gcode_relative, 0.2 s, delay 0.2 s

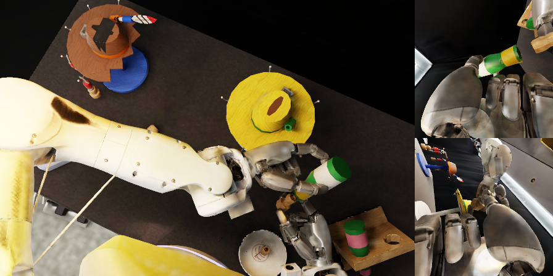R 342 -90 173, 13 93 35, -82 -10 56, 26, tips -43 -77 194, -40 -112 198, -22 -78 100, -2 -81 93, 16 -87 81. L 409 -123 271, -2 -99 -13, 81 6 -58, 44, tips -47 70 193, -46 129 199, -20 79 100, 0 81 94, 18 85 83. Camera 246 37 955, 20 10 -98, 45 -90 0

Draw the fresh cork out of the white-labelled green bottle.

T1 G91 G1 X-12.3 Y-10.0 Z-0.1 A0.0 B0.0 C0.0 S0.0
T2 G91 G1 X-4.4 Y12.0 Z-10.2 A3.0 B-3.1 C-2.2 S0.0
